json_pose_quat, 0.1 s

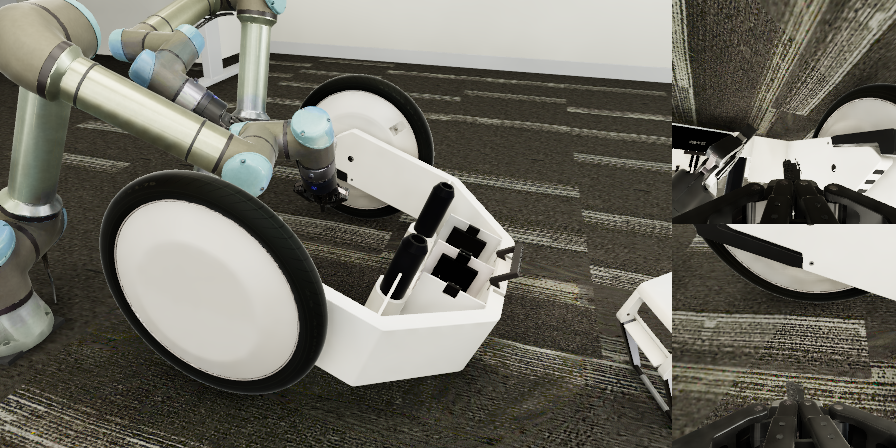R 493 93 157, -13 55 -82, 99 14 -7, 0. L 329 109 275, 74 29 -61, -37 93 0, 0. Camera 888 -900 707, -30 82 -49, 94 35 0
{"right": {"position": [0.493, 0.093, 0.157], "rotation": [0.245, -0.635, -0.713, -0.169], "gripper": 0.000}, "left": {"position": [0.329, 0.109, 0.275], "rotation": [0.433, -0.168, 0.882, 0.081], "gripper": 0.000}}

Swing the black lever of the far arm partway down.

{"right": {"position": [0.498, 0.134, 0.155], "rotation": [0.352, -0.568, -0.705, -0.239]}, "left": {"position": [0.341, 0.166, 0.280], "rotation": [0.468, -0.216, 0.849, 0.119]}}
